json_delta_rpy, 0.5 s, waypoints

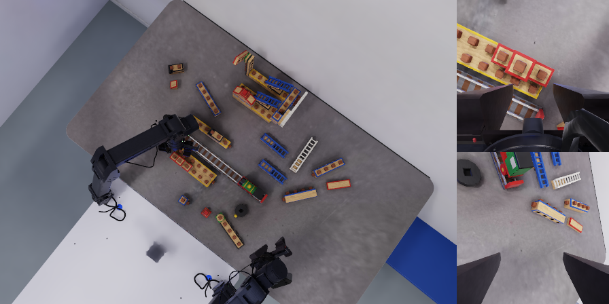R 271 -329 183, 65 7 -76, 74 -31 60, 76. L 316 163 106, -23 -10 -97, -42 91 0, 48. Camera 296 -116 1526, 10 9 -99, 61 -79 -1

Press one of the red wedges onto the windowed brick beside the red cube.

{"right": {"position": {"x": -0.1, "y": 0.0, "z": 0.2}}, "left": {"position": {"x": 18.7, "y": 31.8, "z": -10.3}, "rotation": {"roll": -2.3, "pitch": -4.5, "yaw": 35.4}}}
